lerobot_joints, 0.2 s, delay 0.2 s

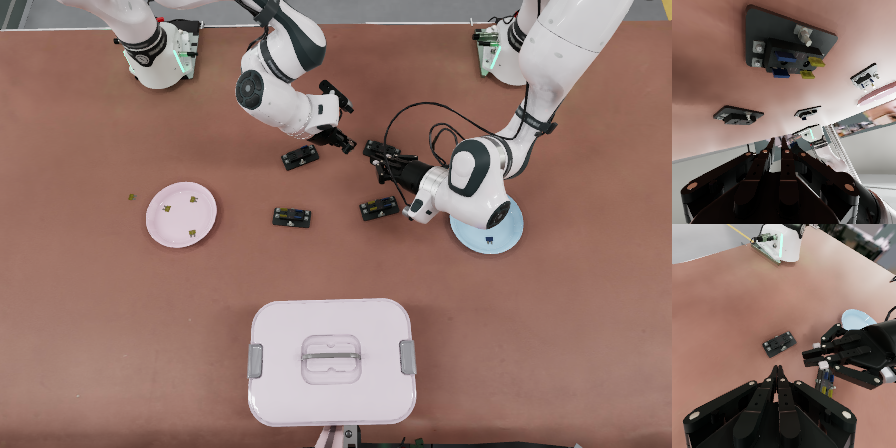R joints 24 25 33 -123 45 160 -119, 316 38 113, -18 54 -83, 78 59 21, 3. L joints -15 35 -14 -114 -55 110 -15, 350 104 94, -61 -65 -46, 57 -76 31, 13. Camera 869 28 1034, -35 -3 -94, -1 100 -2
{"right_j1.pos": 23.9, "right_j2.pos": 25.5, "right_j3.pos": 33.4, "right_j4.pos": -122.8, "right_j5.pos": 45.0, "right_j6.pos": 160.4, "right_j7.pos": -119.2, "right_grip.pos": 4, "left_j1.pos": -14.5, "left_j2.pos": 35.1, "left_j3.pos": -14.4, "left_j4.pos": -114.4, "left_j5.pos": -55.1, "left_j6.pos": 110.5, "left_j7.pos": -15.3, "left_grip.pos": 15}

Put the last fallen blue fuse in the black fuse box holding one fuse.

{"right_j1.pos": 19.4, "right_j2.pos": 17.7, "right_j3.pos": 33.9, "right_j4.pos": -132.6, "right_j5.pos": 49.1, "right_j6.pos": 157.2, "right_j7.pos": -116.5, "right_grip.pos": 0, "left_j1.pos": -15.4, "left_j2.pos": 30.9, "left_j3.pos": -17.8, "left_j4.pos": -120.7, "left_j5.pos": -60.9, "left_j6.pos": 120.4, "left_j7.pos": -0.1, "left_grip.pos": 0}
